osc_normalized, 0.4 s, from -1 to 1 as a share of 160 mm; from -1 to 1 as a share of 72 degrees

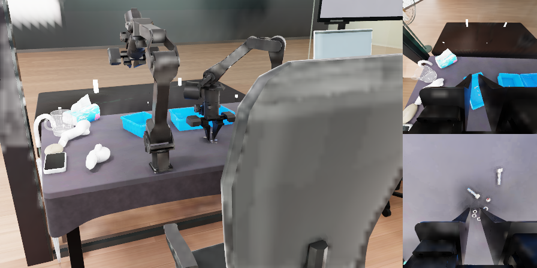R 161 -19 17, 0 1 -100, 0 -100 -1, 17. L 354 230 279, 77 0 -64, -1 -100 -1, 12. Camera -1027 516 521, 86 -36 -35, -38 -92 0

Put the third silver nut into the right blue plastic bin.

[-0.002, -0.004, -0.019, -0.003, 0.003, -0.001, 1.00, 0.000, 0.000, 0.000, 0.000, 0.000, 0.000, 0.72]
